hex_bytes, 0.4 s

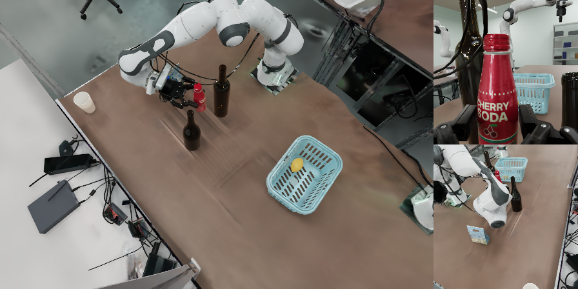R -71 990 633, 93 7 -35, -36 6 -93, 54. Camera 1268, 0 92 39, 100 0 0

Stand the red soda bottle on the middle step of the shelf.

56F7C28048278197D1CA1
